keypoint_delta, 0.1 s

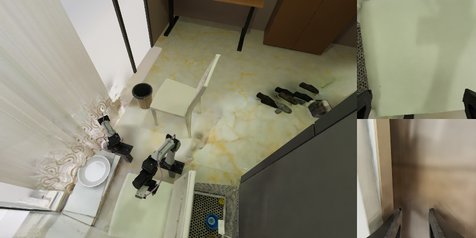R -714 1801 662, -36 76 -54, 23 63 74, 26. L -205 1171 172, -14 89 -44, -94 1 33, 90. Camera 1812, 0 85 52, 100 0 0

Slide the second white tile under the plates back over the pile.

R507514480519504491521514514 L500500500
